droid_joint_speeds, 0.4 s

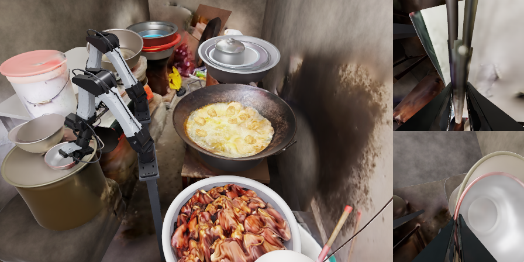R joints 144 119 50 -4 -28 -83, -332 -49 68, -47 -23 -85, -72 65 22, 5. L joints 139 118 55 -30 8 -100, -207 405 60, 14 7 -99, -85 52 -8, 26. Camera 33 -1008 948, 17 76 -63, 98 -22 0

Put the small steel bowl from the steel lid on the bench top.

[-0.21, -0.36, -0.29, -0.11, -0.04, -0.15, 1.00, -0.16, -0.26, 0.11, -0.30, -0.01, 0.01, 1.00]
